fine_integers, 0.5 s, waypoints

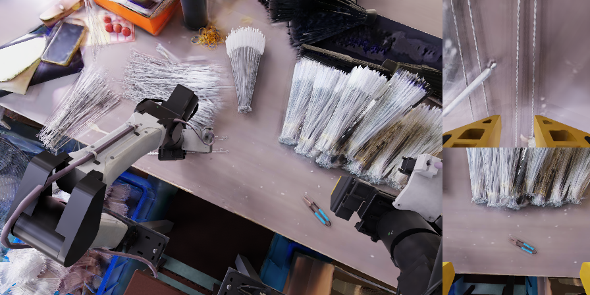R 276 -227 329, 52 2 -86, 4 -100 0, 94. L 265 173 23, 2 0 -100, -91 -42 -2, 24. Camera 150 -2 784, 21 8 -97, 42 -91 1
27607,-22652,32872,-30198,-574,-8391,9400,26519,17332,2289,-26402,16848,-325,2351

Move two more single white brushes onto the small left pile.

27616,-22648,32894,-30193,-574,-8406,9400,25444,17565,718,-26606,16977,599,2454
